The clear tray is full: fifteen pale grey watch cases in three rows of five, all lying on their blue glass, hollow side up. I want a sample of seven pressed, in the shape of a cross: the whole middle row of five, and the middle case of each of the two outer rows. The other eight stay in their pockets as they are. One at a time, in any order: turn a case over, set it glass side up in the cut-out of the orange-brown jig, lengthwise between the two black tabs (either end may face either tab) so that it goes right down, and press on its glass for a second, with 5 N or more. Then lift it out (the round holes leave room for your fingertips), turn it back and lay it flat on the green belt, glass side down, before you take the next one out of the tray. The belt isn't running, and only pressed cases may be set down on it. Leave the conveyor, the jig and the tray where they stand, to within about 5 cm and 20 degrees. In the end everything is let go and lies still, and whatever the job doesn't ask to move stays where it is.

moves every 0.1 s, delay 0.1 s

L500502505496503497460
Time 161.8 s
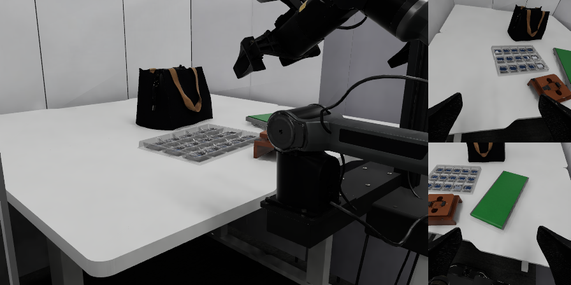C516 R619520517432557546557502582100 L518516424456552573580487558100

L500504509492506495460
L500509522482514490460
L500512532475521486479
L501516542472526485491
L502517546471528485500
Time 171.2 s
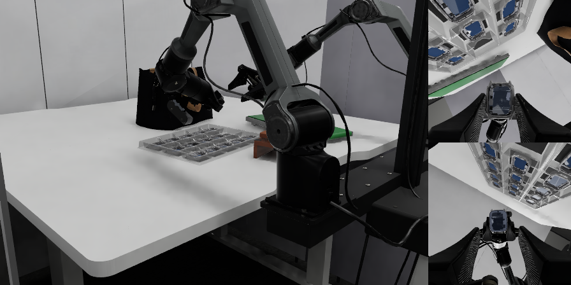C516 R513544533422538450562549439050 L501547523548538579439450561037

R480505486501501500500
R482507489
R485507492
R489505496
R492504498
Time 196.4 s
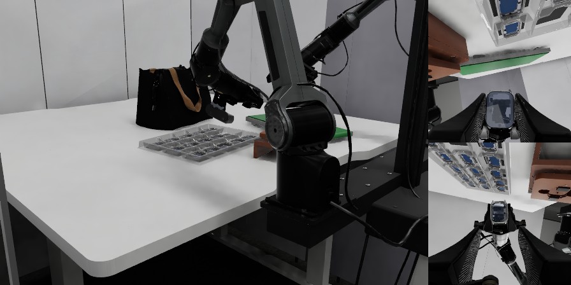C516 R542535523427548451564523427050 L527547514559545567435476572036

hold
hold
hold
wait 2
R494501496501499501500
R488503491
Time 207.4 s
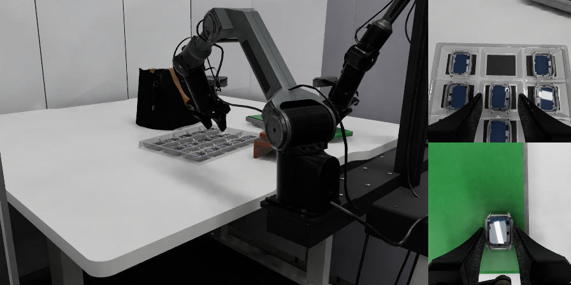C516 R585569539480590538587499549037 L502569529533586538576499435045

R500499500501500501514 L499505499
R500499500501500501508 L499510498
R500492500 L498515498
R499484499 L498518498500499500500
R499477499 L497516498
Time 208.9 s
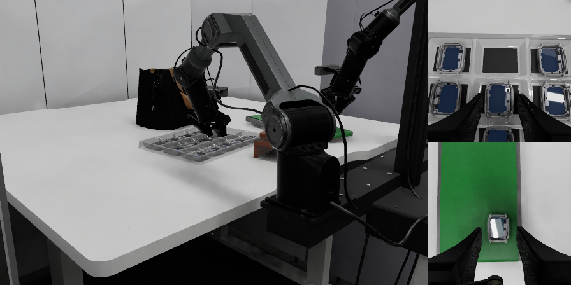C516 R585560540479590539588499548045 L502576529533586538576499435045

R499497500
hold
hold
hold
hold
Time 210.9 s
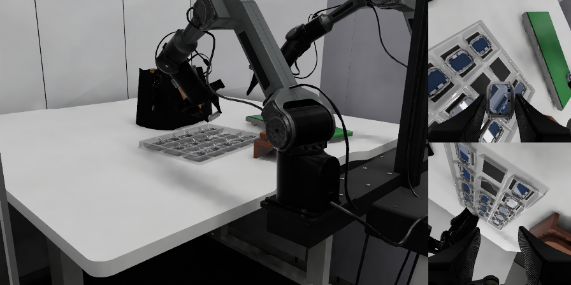C516 R524547532435563458576550459049 L499558524548570552578438512037

R439493490471508522500 L502480492487466461500
R455497492482506514500 L503481492487467461500
R470501491490503508500 L502481493487468460500
R486502493496501503500 L503482493486470460500
R494502497 L503483494486470459500
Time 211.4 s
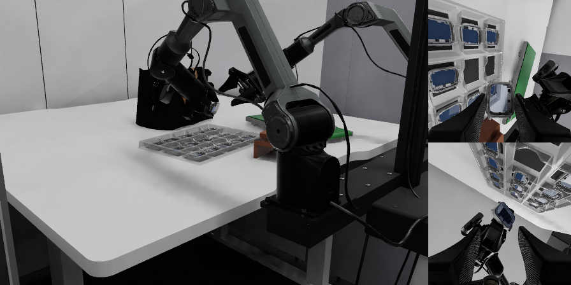C516 R506546529421538451562551440049 L499552522553556564522418553037

R498502500 L504484494486471459500
R499503501 L504484496487472458500
R499503501 L505486500487472458500
R499503501 L507488503487473457500
R500503501 L508492507491481469500
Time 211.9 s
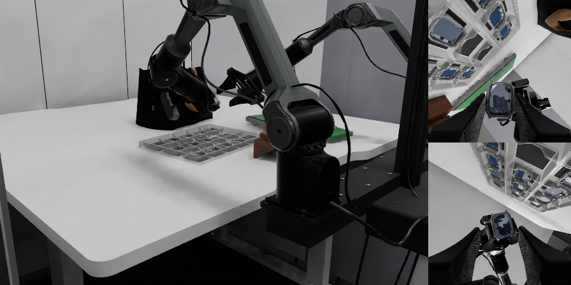C516 R506546529421538451562551440049 L499548521551542575454439565037

L508496511495489482500
L508498509498496493500
L509499505499499497500
L507500502
L505500501
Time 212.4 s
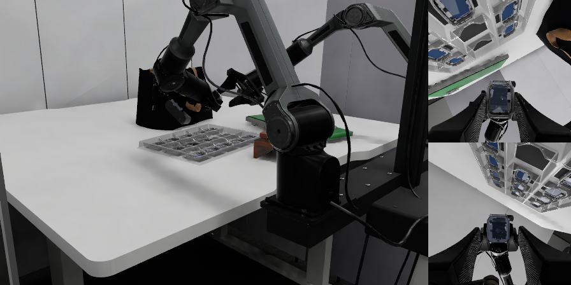C516 R506546529421537451562551440049 L500547523548538579439450561037

L506500501
L506500501
L505500500
L504500500
L502500500
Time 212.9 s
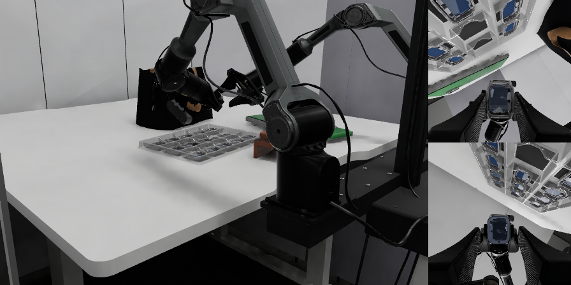C516 R506546529421537451562551440049 L501547523549538579439450562037

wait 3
R496503497
R491505494498500500500
R488506492
R486504490
R488500492
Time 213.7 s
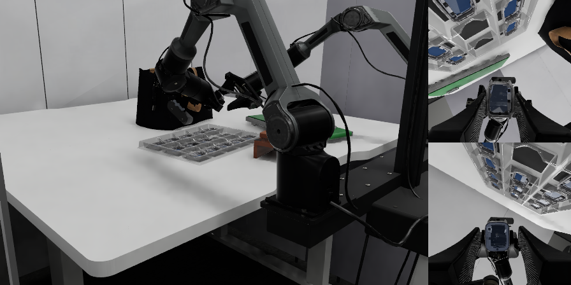C516 R504549527422537450562549439049 L501547523549538579439451562037

R490498495
R493497498
R495497499
R496496499
R497496499
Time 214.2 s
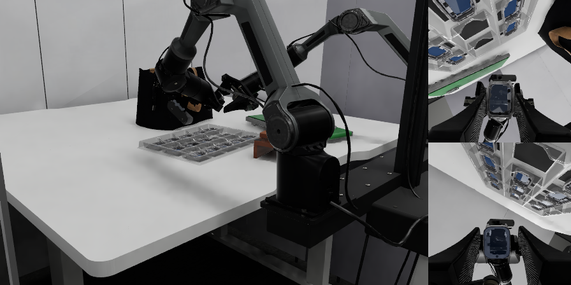C516 R502550526421537451562550439049 L501547523549538579439451562037

R497496499
R497496499
R497497499500500500482
R498498499500500500482
R500499499500500500490
R500500500500500500495
R500500499500499500495
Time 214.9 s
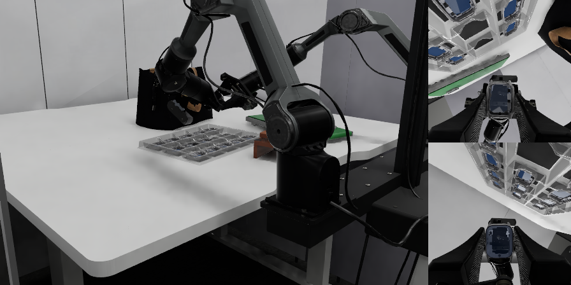C516 R501549526421537451561550439036 L501547523549538579439451562037

R500500499500500500495
R500500500500500500505
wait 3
L500500500500500500514
L500500500500500500509
L501500500500500500505
hold
hold
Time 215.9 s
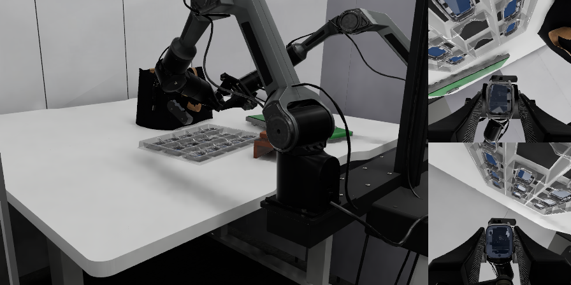C516 R501549526421537451562549439036 L501547523549538579439451562046

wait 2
R504498502 L498498496
R507497505 L496497493
R521491507507495502500 L492493484501501502500
R534486506513490504500 L488490476501502504500
R542484499525481508500 L494490472503508518500
R543485489534474511500 L502492472504514531500
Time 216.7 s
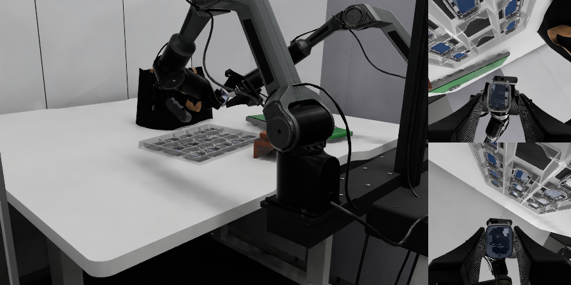C516 R508545527424540449564558450036 L499544518548539578442448562046

R540489480539468513500 L512496477505520541500
R537492475540465513500 L516500482506522544500
R534495472539463513500 L519503485506524545500
R532497470538462513500 L519504487506524544500
R531498470537461514500 L518504487507525543500
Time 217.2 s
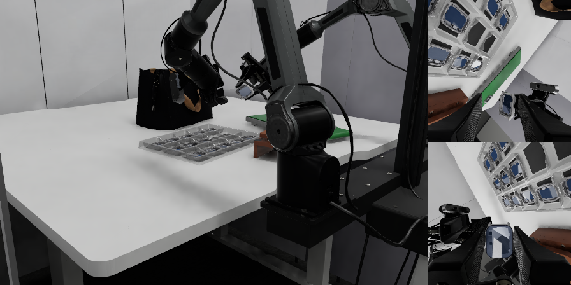C516 R520540519439557445559579517036 L507541510544557569498423564046

R530500471536461514500 L516503486507526543500
R529501471535459514500 L511502487506523536500
R528501472534459513500 L507501489505519530500
R527502472533458513500 L501501493503511518500
R527503473532457513500 L498502496501505511500
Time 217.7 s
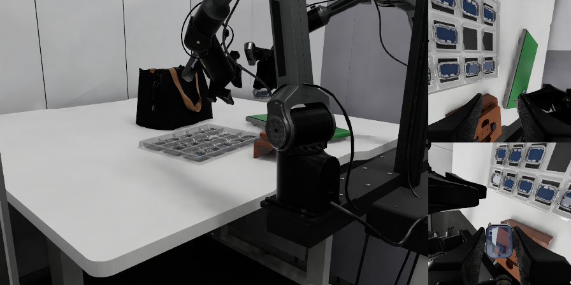C516 R529539508456573448517564575036 L513541505537568563548428550046

R526505473531456512500 L496502499500502505500
R525507474531456512500 L496502500500501504500
R524509475530455512500 L496502500500501503500
R523510476529455512500 L496502500500500503500
R521515477528454512500 L497502500
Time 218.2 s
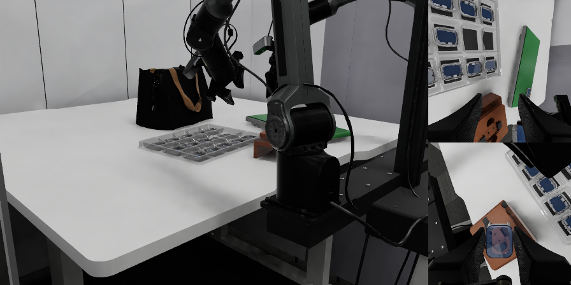C516 R539541495473587458456527586036 L513541505536569562551429549046

R519519479527454512500 L497501501
R514527484521463510500
R510533490515473507500
R505530497508486504500
R502526500504493502500
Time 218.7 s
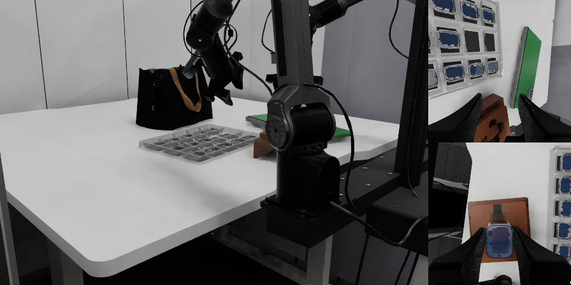C516 R544550488479593470420501559036 L512542505535570562552430549046

R501517502502497501500
R501510502
R502506501
R502505500
R502504500
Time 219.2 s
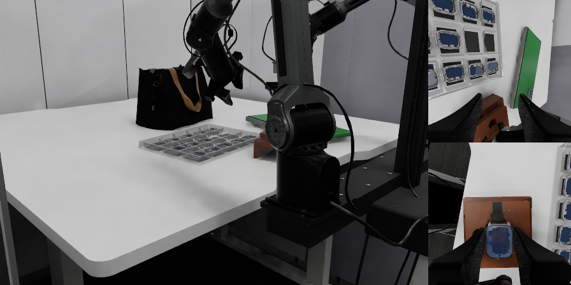C516 R544554489479593471418499557036 L512542505535570562552430549046

R502504500
R502503500
R501502500
hold
hold
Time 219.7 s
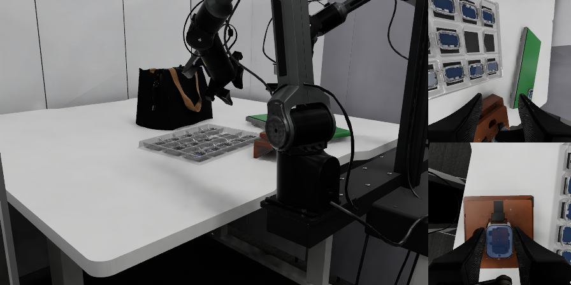C516 R545555488479593471418499557036 L512541505535570562552430549046

hold
R500506499501500499500
R501511498502499498500
R501515498
R501515499
R501512501
R500508501
